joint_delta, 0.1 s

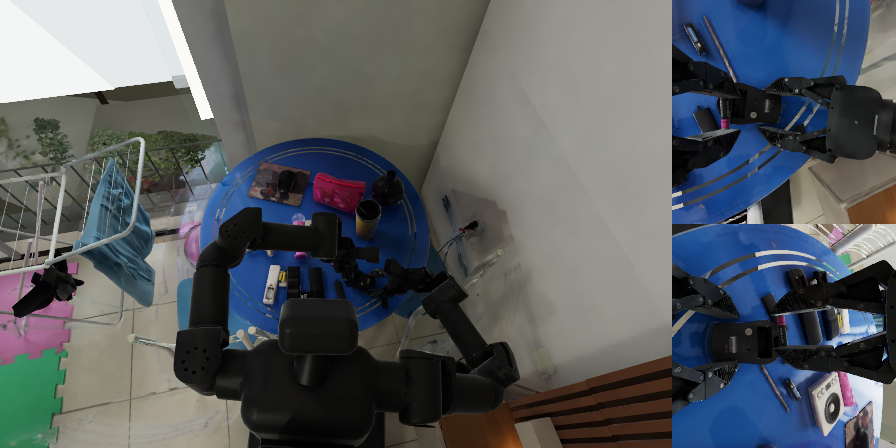R joints -13 -49 32 -100 -13 18 54, 415 -142 25, 12 71 -69, 99 -17 0, 57. L joints -92 10 -109 -89 65 52 -23, 409 -87 72, -4 -30 -95, -100 6 2, 43. Camera -129 -42 1389, 49 2 -87, 9 -100 2

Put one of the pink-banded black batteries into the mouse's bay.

R500500500500500500500486 L516491479544393392406493
